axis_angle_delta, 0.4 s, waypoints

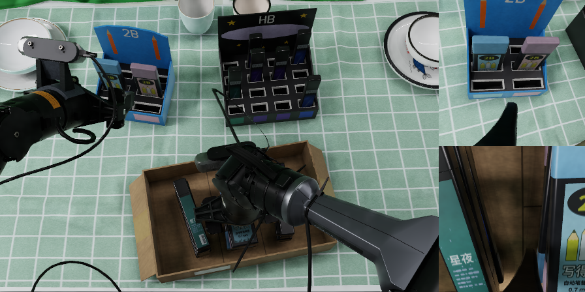R 212 -24 59, -1 0 -100, 20 -98 0, 63. L 354 184 223, 61 -29 -74, -25 -95 17, 81. Camera 4 -2 851, 39 2 -92, 1 -100 -1

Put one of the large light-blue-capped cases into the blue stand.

right position: 0.0 0.0 -0.9; rotation: 0.61 -0.79 -0.05 0.6; gripper: 6.3
left position: 0.0 0.0 0.0; gripper: 8.1
